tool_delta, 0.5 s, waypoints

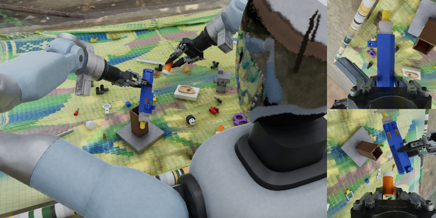R 20 575 881, -70 69 19, -72 -69 -12, 23. L -59 616 815, 70 61 37, -70 49 52, 36. Camera 883, 0 66 75, 100 0 0

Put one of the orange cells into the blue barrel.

R495525492493495488477 L501489501496512514464
